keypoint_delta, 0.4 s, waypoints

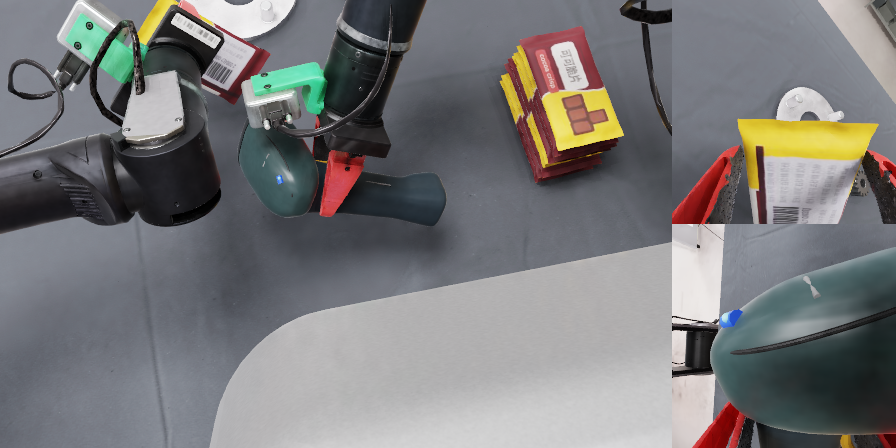R -7 636 221, -29 75 -60, -20 56 80, 45. L -159 632 365, -18 59 79, 59 -57 57, 66. Camera 785, 0 96 28, 100 0 0

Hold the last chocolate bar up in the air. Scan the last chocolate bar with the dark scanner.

R509511479513554564522495493 L500500500475524477524477523
